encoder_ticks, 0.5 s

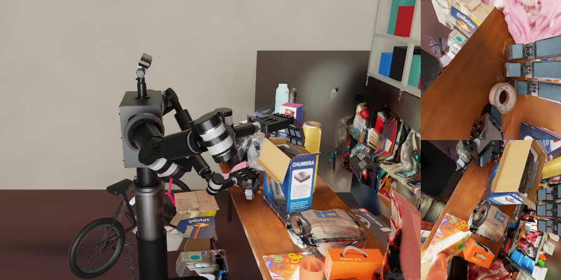R joints 49 39 -32 -125 26 55 88, 516 -233 471, 3 8 -100, -98 18 -1, 114, tips -112 -40 144, -161 -173 131, -136 -196 131, -109 -214 123. L joints -121 -104 -45 21 78 -93 71, 539 174 12, -1 7 -100, 30 95 6, 36, tips -108 63 133, -111 115 130, -77 121 129, -56 142 122. Torso joints 243. Base. Camera 102 -1651 1027, 11 93 -34, 99 -11 0
2605,2493,1687,627,2340,2672,3055,114,-112,-40,144,-161,-173,131,-136,-196,131,-109,-214,123,669,859,1538,2287,2940,995,2856,36,-108,63,133,-111,115,130,-77,121,129,-56,142,122,243,0,0,2048

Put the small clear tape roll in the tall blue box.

2605,2493,1687,627,2340,2672,3055,114,-112,-40,144,-161,-173,131,-136,-195,131,-109,-214,123,676,852,1490,2274,2993,1003,2846,35,-109,64,132,-112,116,128,-78,123,130,-57,144,123,243,0,0,2048
